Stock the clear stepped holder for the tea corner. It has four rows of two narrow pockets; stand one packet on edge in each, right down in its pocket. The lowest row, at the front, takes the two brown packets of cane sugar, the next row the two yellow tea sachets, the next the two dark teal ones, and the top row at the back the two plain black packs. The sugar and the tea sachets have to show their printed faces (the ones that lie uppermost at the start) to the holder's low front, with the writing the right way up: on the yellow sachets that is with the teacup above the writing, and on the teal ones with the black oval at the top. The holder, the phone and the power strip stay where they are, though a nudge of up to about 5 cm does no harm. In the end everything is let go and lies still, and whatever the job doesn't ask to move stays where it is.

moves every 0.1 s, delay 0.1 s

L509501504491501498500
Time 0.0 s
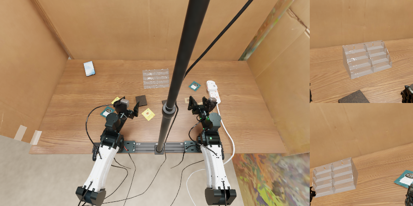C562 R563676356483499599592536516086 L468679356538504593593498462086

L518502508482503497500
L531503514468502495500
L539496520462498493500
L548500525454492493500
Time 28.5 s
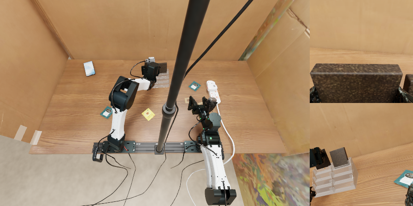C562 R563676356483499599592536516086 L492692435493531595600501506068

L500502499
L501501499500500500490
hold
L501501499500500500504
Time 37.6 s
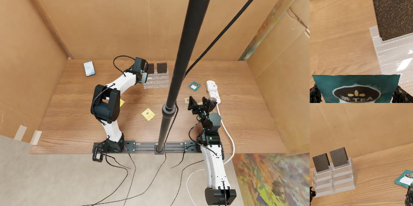C562 R563676356483499599592536516086 L475691413497571571597520485067

L538493546524485489500
L530499539520487490500
L513515524511490494500
L502526513505492498500
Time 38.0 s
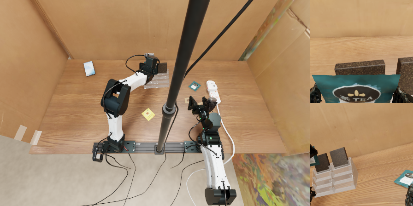C562 R563676356483499599592536516086 L491684428498547588600506499067

L496533504500494501500
L495538497498496503500
L495538494496497504500
L495538493494497504500
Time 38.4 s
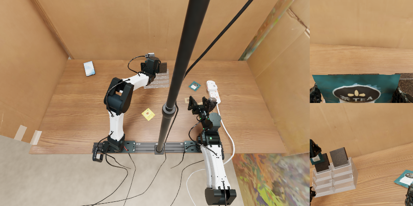C562 R563676356483499599592536516086 L492685432497541591600501503067

L496533494495498504500
L496531495495498504500
L496530494495498504500
L496530494495498504500
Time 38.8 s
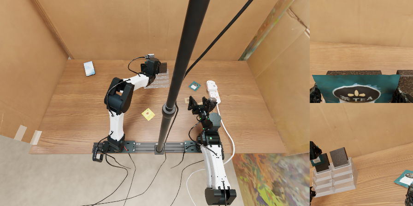C562 R563676356483499599592536516086 L492687431496542591600501504067

L497526495496498504500
L498515497498499503500
L499504499
hold
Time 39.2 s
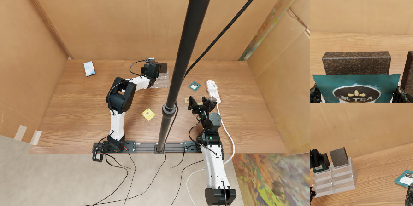C562 R563676356483499599592536516086 L491695430493546589600505505067

hold
hold
hold
L501503500
L501507499
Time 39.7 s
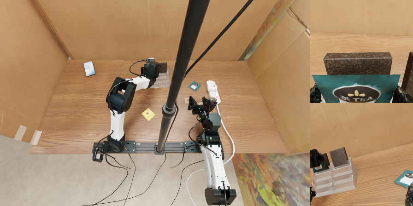C562 R563676356483499599592536516086 L491694430493545589600505506067

L500514500
L500520500
L500523499
L499522498
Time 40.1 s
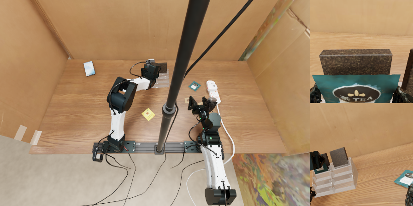C562 R563676356483499599592536516086 L491698430493544589600504506067

L500516498
L500512498
L500508499
L500505500
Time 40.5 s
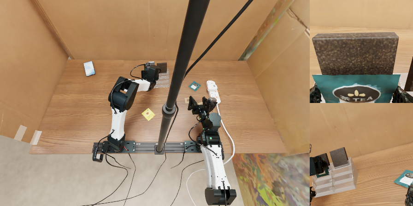C562 R563676356483499599592536516086 L491702429493544589600505506067

L500505499498500500514
L500505499498500500512
L501491503501500499507
L503478506504500498500
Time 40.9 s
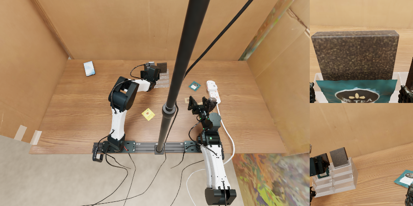C562 R563676356483499599592536516086 L491702429493545589600505506079

L503479494502500499500
L503480481
L493477471497499494500
L481473468493497489500
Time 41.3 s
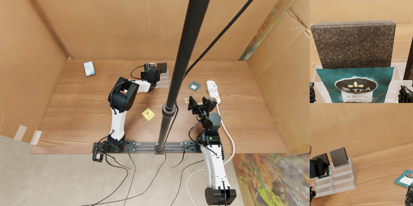C562 R563676356483499599592536516086 L491703425493547588600507505079

L462473465485491478500
L448478461478487468500
L437479462474481461500
L439478465473478458500
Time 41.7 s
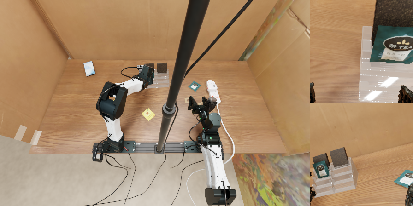C562 R563676356483499599592536516086 L476701410491570571599497515079

L445485466470475459500
L449487470470473462500
L448489469469472466500
L446496469467473471500
